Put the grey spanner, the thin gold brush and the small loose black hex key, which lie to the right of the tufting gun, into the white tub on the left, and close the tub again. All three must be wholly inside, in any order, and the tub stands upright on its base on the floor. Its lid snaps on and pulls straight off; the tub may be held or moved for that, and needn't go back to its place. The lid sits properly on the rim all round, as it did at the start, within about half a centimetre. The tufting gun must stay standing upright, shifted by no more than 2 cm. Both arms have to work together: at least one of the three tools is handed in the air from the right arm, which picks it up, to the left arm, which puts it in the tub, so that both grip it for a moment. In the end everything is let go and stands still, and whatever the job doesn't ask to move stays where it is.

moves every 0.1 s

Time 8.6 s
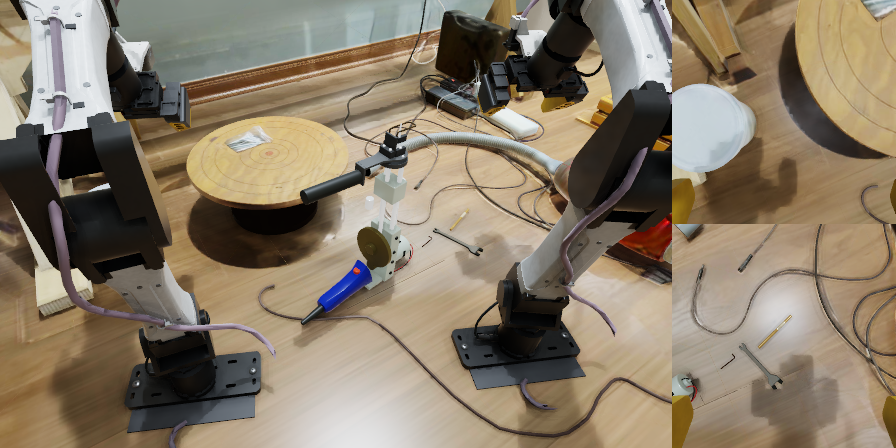C542 R580582420495589545599500511094 L426580399494588547599500511094

L494511496503495501500
L488522492506490502500
L483528486509486503500
L479528483511483504500
L481523484509484504500
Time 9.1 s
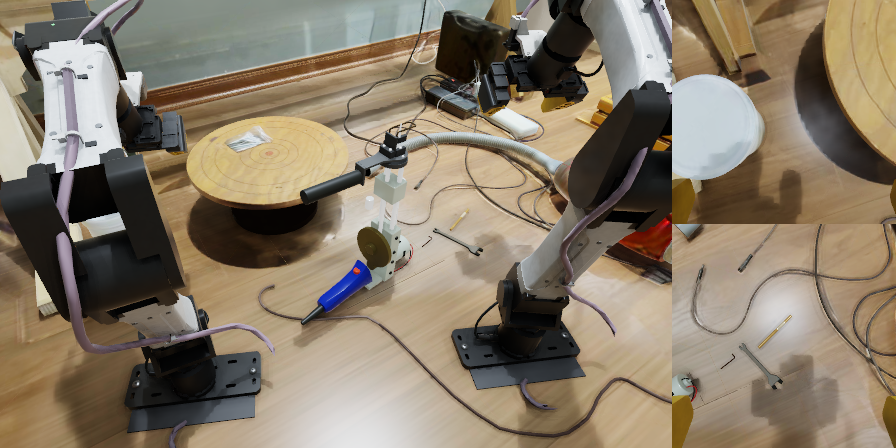C542 R580582420495589545599500511094 L422591396486583554597501523094

L481525484508483503500
L479527485509482504500
L480525485509483503500
L481523485508484503500
L482520488508485503500
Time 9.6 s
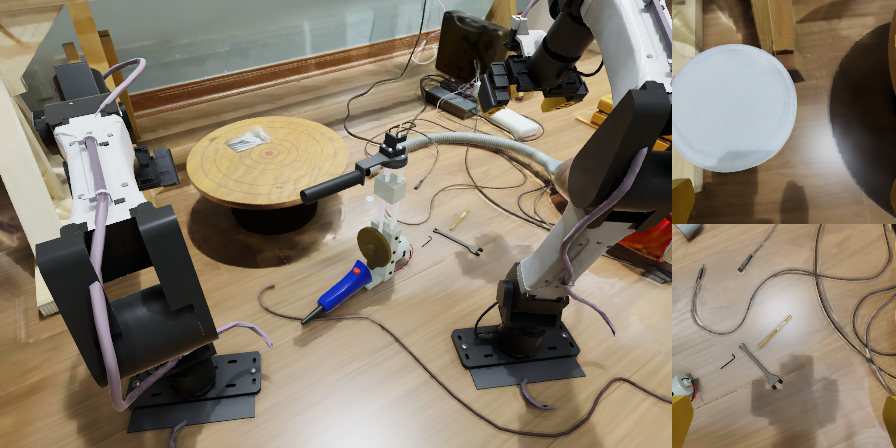C542 R580582420495589545599500511094 L415603392473576559592502540094

L484518488507487503500
L486514490506488502500
L489509492505490502500
L490506494504492502500
L490504494504493502500
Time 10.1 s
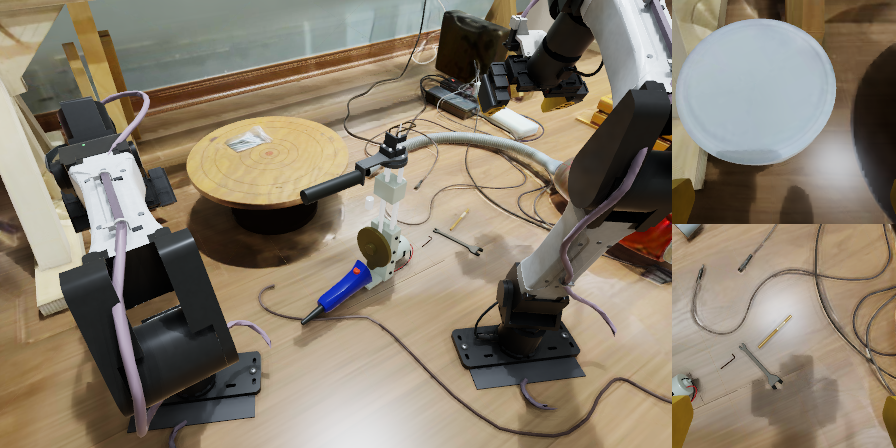C542 R580582420495589545599500511094 L411611388464572560586500551094

L490503494504493502500
L492503495504493502500
L492503496504494502500
L492503495504494502500
L492501496503494502500
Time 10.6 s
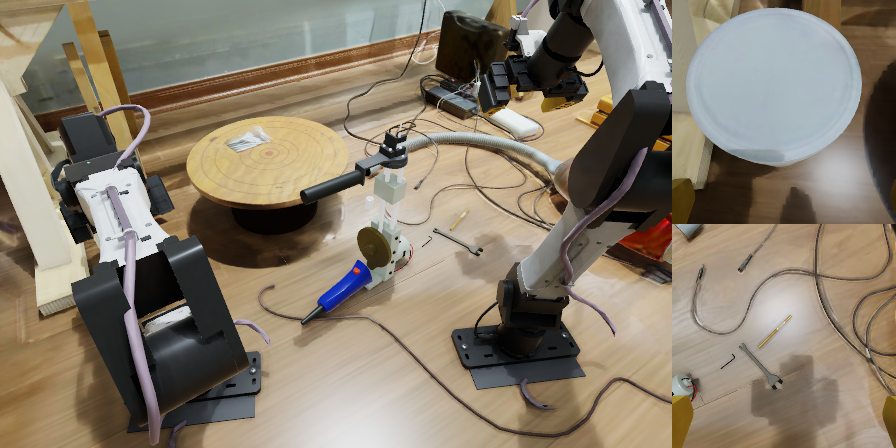C542 R580582420495589545599500511094 L410614387461570560583500555094

L494499497503495502500
L495496498502496502500
L496496498502497502500
L496495499502498502500
L496495499502498502500
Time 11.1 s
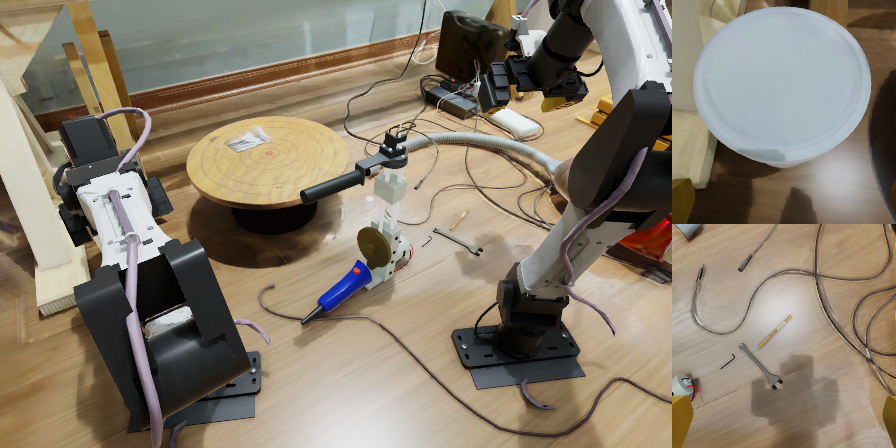C542 R580582420495589545599500511094 L409614387459569560582500557094

L497496499
L498498499
L498499499
hold
hold
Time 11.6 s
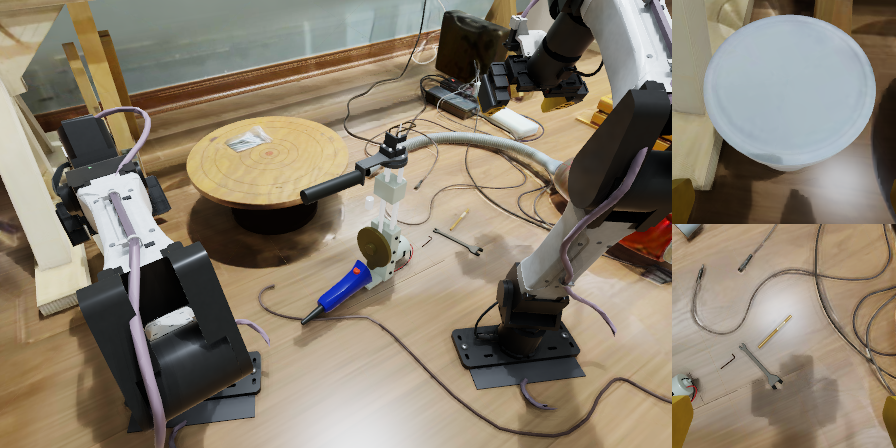C542 R580582420495589545599500511094 L408614386457568560581500558094

hold
hold
L499510501504500503500
L497520503507500505500
L496533503508500506500
L494539505508500506500
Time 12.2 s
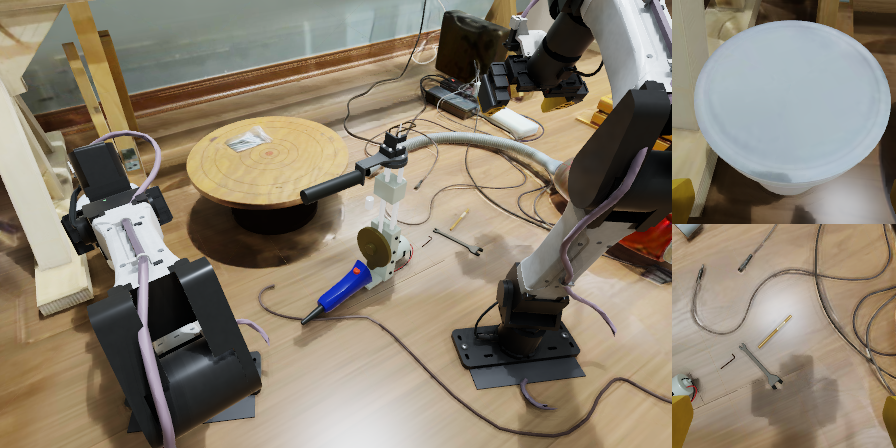C542 R580582420495589545599500511094 L406620388452556567581500559094

L498530502504501503500
L497527504501501502500
L495520510503501503500
L496520509
L497524507498501499500
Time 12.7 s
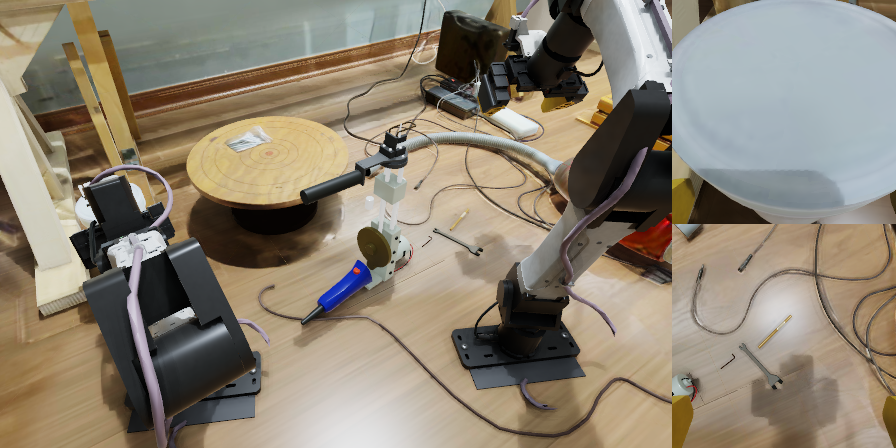C542 R580582420495589545599500511094 L403628391448547571581500559094

L496517508499501500500
L496513508499502500500
L498513505
L498508505499501500500
L498507506
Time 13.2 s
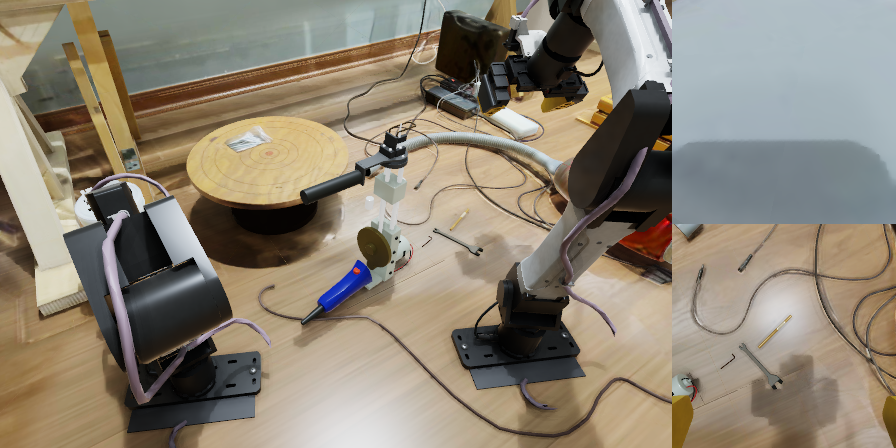C542 R580582420495589545599500511094 L401632394447547571580500560094

L498508506
L498507507
L497505508
L497501507
L498498506
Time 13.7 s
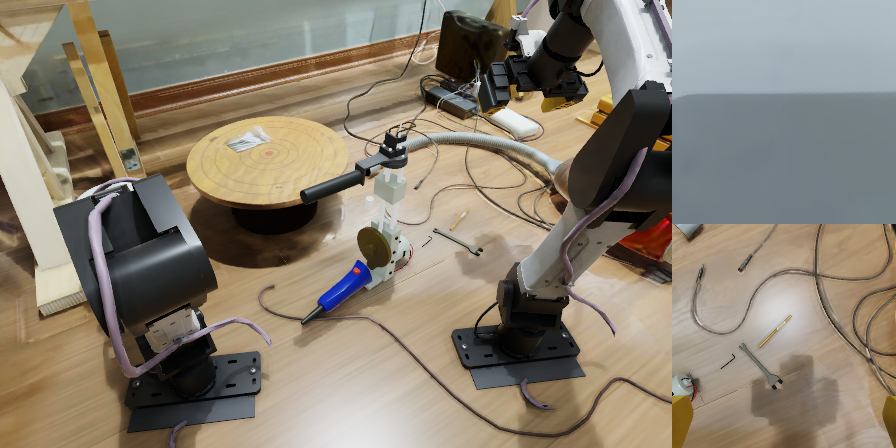C542 R580582420495589545599500511094 L400635395448549570580500559094

L498494506
L498494506
L498494506
L498494506501502501493
L498493506501502501493
L498494505501502501489
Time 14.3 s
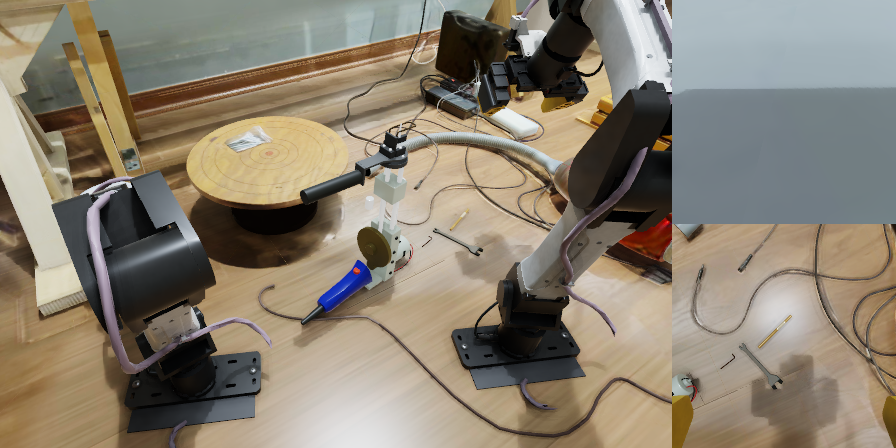C542 R580582420495589545599500511094 L400635396448549570580500559091

L499494504501501501493
L500496503501501501493
L501497502501501501493
L501498502
L501498502
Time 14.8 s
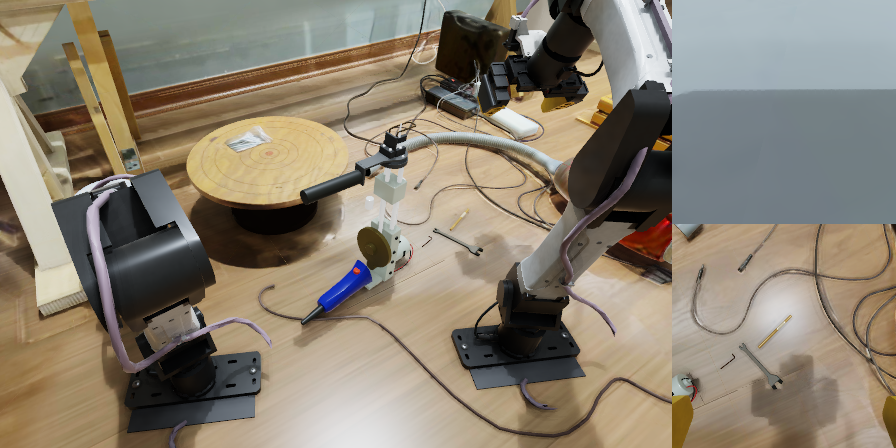C542 R580582420495589545599500511094 L399634396448548570581501559090

L501499501
hold
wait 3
L501493500
L501485500
L499469500
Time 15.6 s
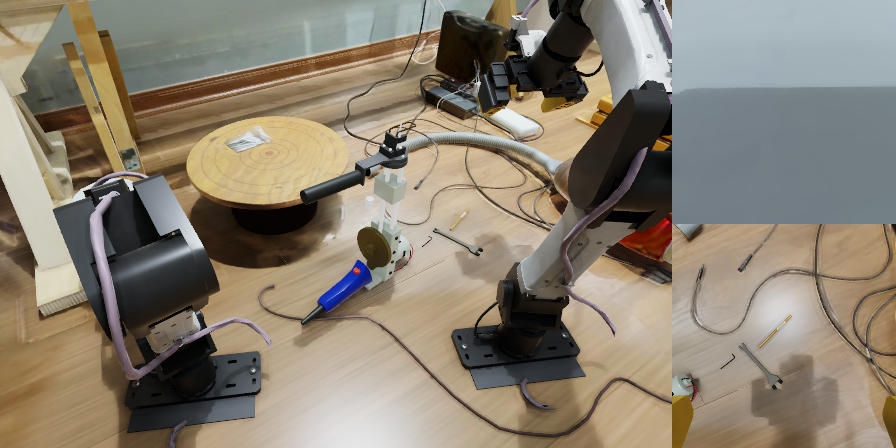C542 R580582420495589545599500511094 L400633396449550570581501559090

L498455502
L498462503503500502490
L498462502503500502490
L500464500
L500460500
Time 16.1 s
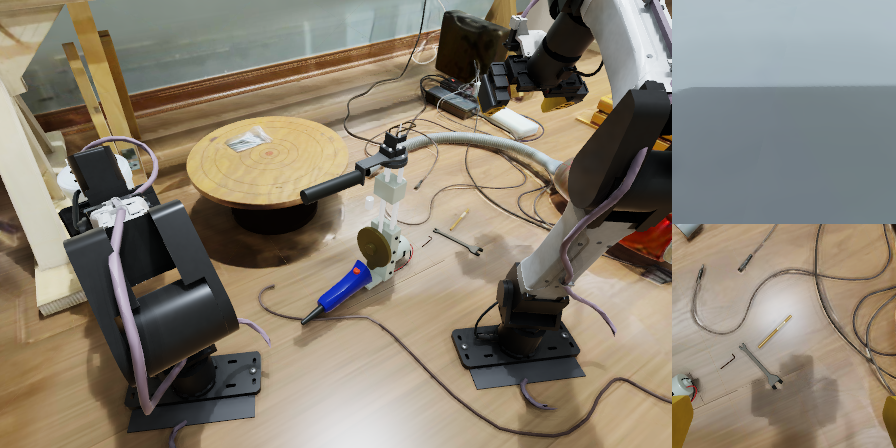C542 R580582420495589545599500511094 L399618396449550570581500559090

L499452502503500502490
L499452501
L500452500
L500464500
L502464501
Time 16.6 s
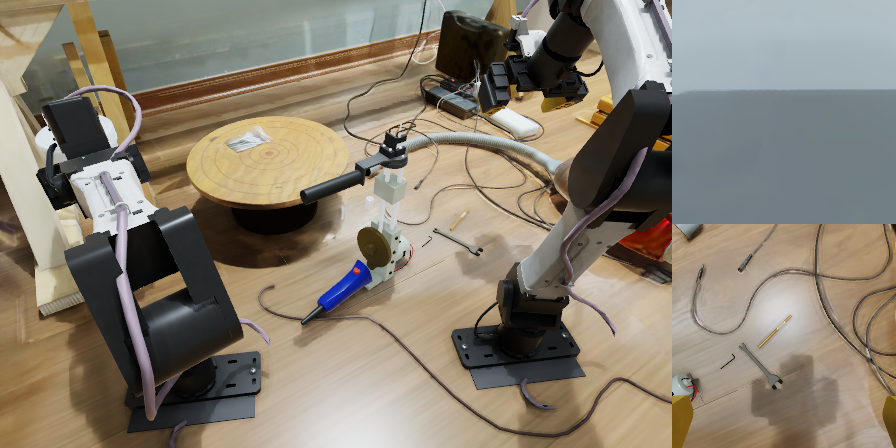C542 R580582420495589544599500511094 L399602397448548571581500559090

L505464501
L505456503
L503467503
L512480508500504500490
L523489513498509499490
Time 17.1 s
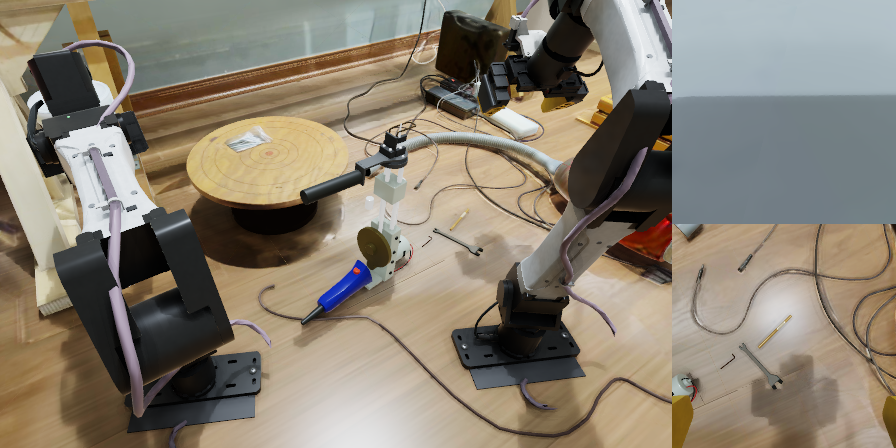C542 R580582420495589544599500511094 L402587399451547573583500555090

L525490515499511499490
L529491517500512500490
L533496519499513500490
L538499521498515499490
L525500514498510499490
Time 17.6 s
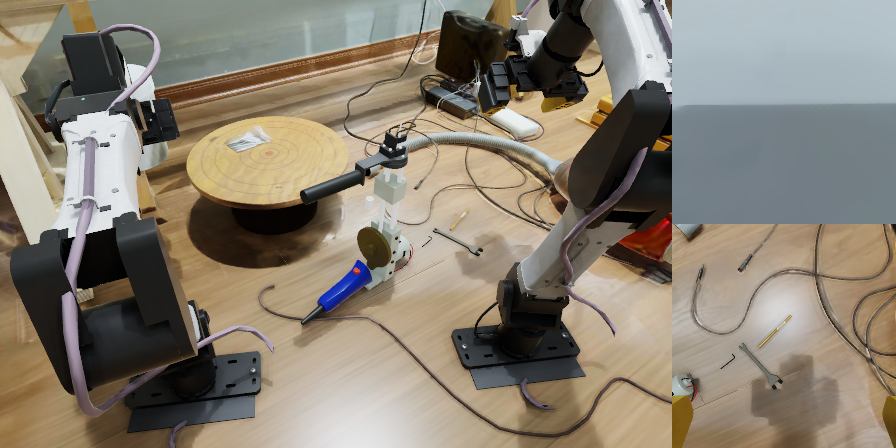C542 R580582420495589544599500511094 L415584407466547581592500538090

L525499514499509500490
L530499516499511500490
L537499520499514500490
L524498514500509500490
L525497515500509500490
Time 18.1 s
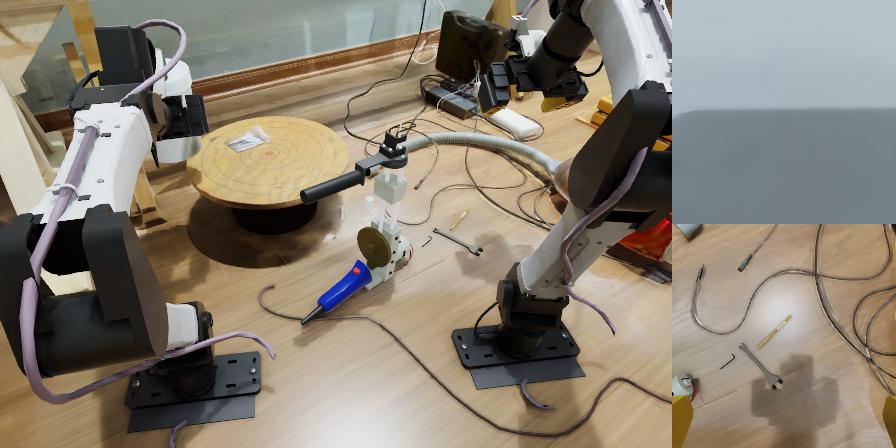C542 R580582420495589544599500511094 L428584413481548585598500522090

L529496518500511500490
L536495522500514500490
L526497515500510500490
L527497515500511500490
L531496518500513500490
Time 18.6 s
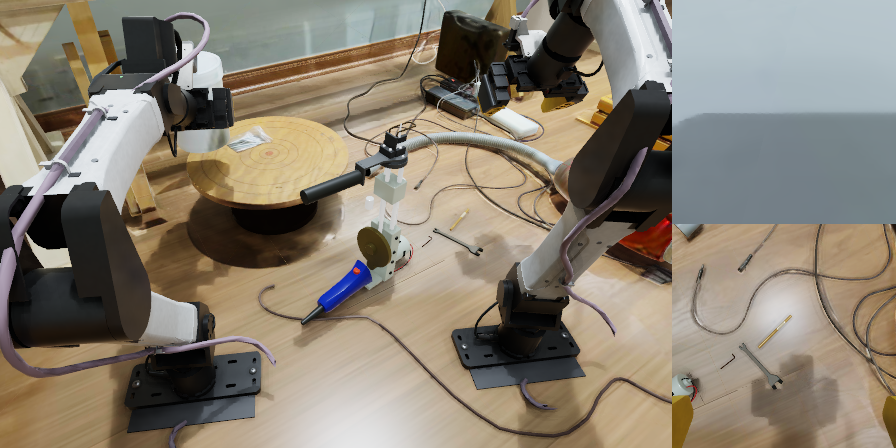C542 R580582420495589544599500511094 L440583421495548588600500505090

L539496522500516500490
L529498515500512500490
R495500502500500503500 L529498515500512500490
R490501503499500507500 L532496518500513500490
R485501505499500510500 L540496522500516500490
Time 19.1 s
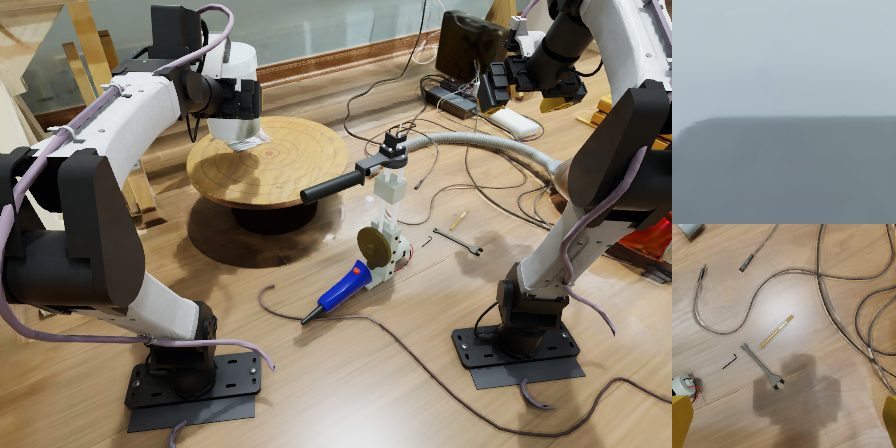C542 R580582420495590544599501511094 L451582427509548587599500489090

R487500504499500509500 L530499515500512500490
R483498505499500512493 L530499514500512500490
R478498506499500515493 L533496516500514500490
R473497507499500518494 L540495521500517500490
R477495506500500514500 L531498515500513500490
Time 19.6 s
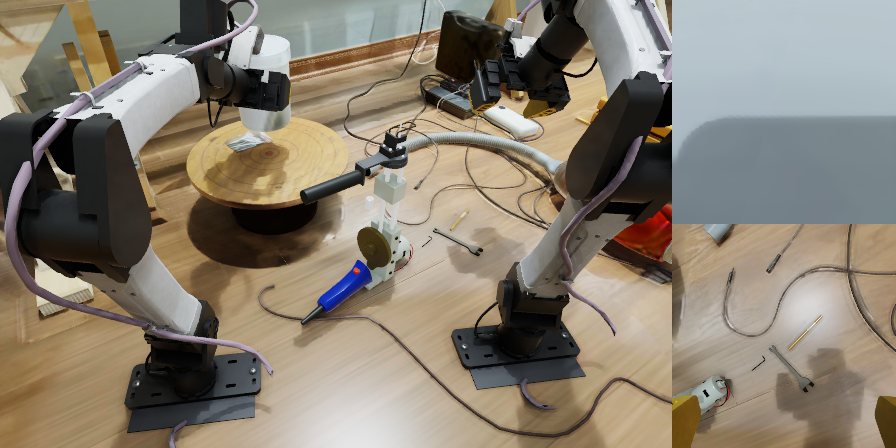C542 R575584422482590541598516509086 L466581436526548583595500470090

R475495507501500515493 L532501514500514500490
R473495508501500517494 L535501516500515500490
R471496507499500519500 L538501518500517500490
R468500507497499521494 L530517512500513500490
R466501508496499522494 L520531506500508500490
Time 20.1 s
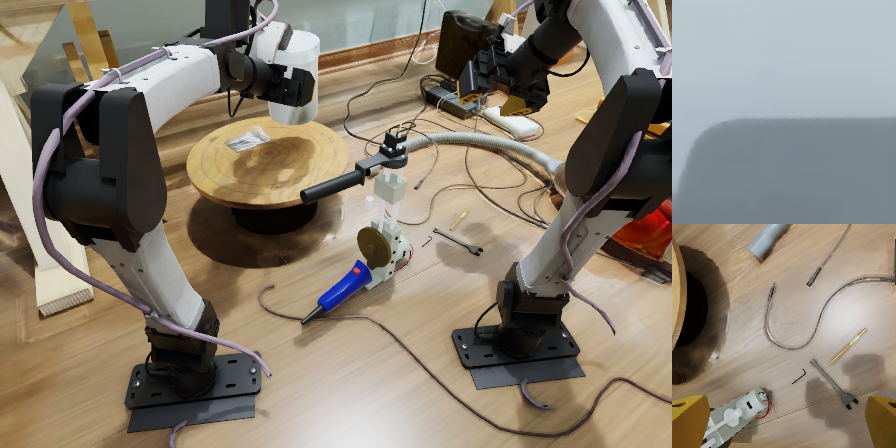C542 R566584426466584542594533508076 L477581443540545580589501455090

R469501506496499520500 L512537501498504500490
R466500505496499523494 L507549496494502501490
R462500506496499525494 L504547497495502501490
R458499506495499528492 L503542496495501500490
R457498505494499529494 L503537495494501500490
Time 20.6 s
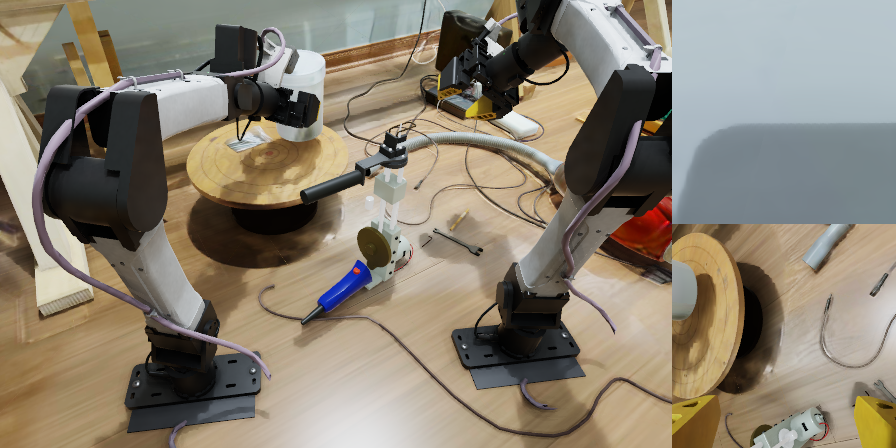C542 R556586430448575542584554508066 L479591444542544580588502453090

R457498504493499530493 L503528495494501500490
R457497503492499530500 L503522496495501500490
R458496500491498530494 L503518496496501500514
R458495499491498530500 L503518496495501500500
R459495498490498530495 L502517492500501498500
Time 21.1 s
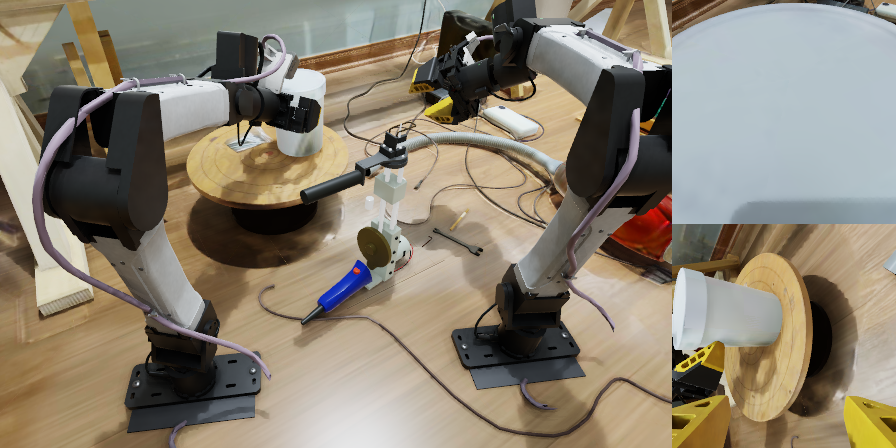C542 R539588438424550541558581507055 L479594444542543580588502453093

R460494496489498530500 L500516489504501496500
R462493494488498529500 L499516486509501493500
R463494493487497529500 L498508486513501490500
R464496494486497528500 L499510488514500489500
R465499495484497527500 L498515491513500488500
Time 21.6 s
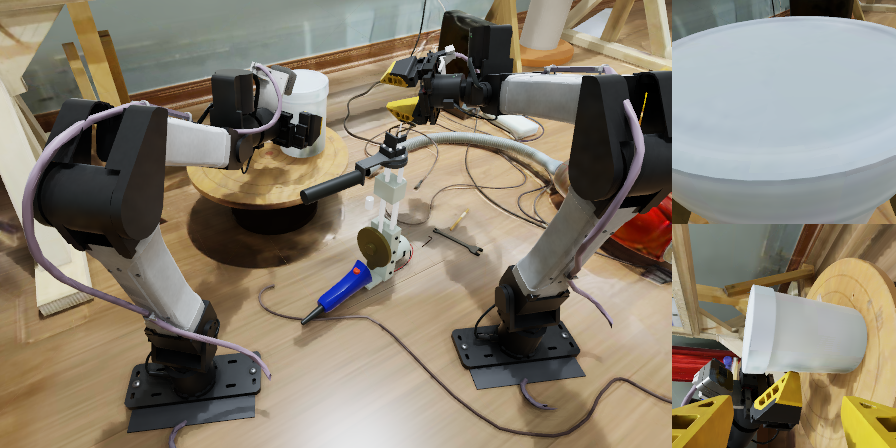C542 R523585442410518541524596512053 L480595441547517586587505451093

R467505498482497523500 L498520495509500490500
R471512501480497519500 L499528499503500492500
R477512503482498515500 L498532502499500494500
R486509502486499509500 L497527501497499496500
R489506503490500505500 L498521502495499497500
